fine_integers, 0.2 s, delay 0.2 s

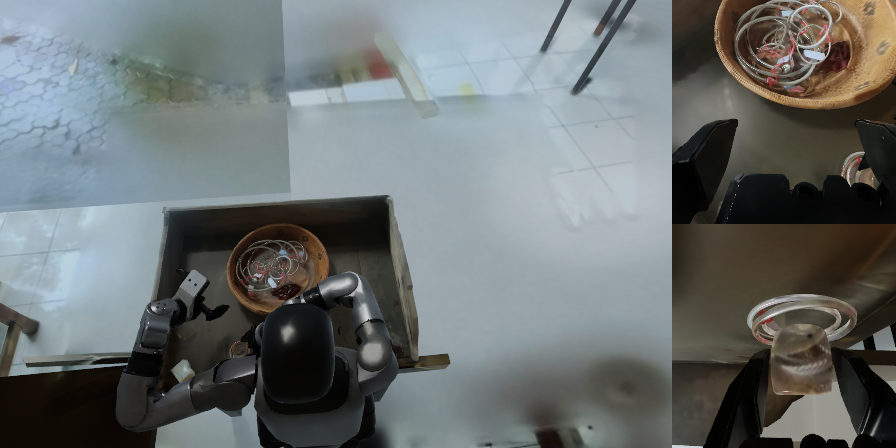R 120 172 32, -11 66 -75, -99 -16 0, 42. L 222 235 142, 52 -48 -71, -67 -75 1, 80. Camera -174 -37 1068, 54 -4 -84, -5 -100 1
11980,17198,3186,-19580,16658,7446,4217,22215,23510,14245,24940,-9422,10259,8018

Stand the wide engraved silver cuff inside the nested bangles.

11844,17059,2768,-19577,16734,7516,3160,22203,23511,14223,24927,-9436,10259,8140
